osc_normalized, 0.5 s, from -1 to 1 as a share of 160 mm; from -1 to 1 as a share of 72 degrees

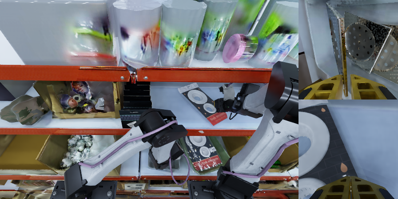R 405 -353 338, 76 12 -64, 15 -99 -1, 0. L 263 -69 103, 69 -8 -72, -72 0 -69, 8. Camera -96 22 874, 70 -2 -72, 0 -100 2

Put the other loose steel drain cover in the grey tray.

[0.000, 0.000, 0.000, 0.000, 0.000, 0.000, 1.00, -0.086, 0.024, -0.138, 0.007, 0.053, 0.011, 0.49]
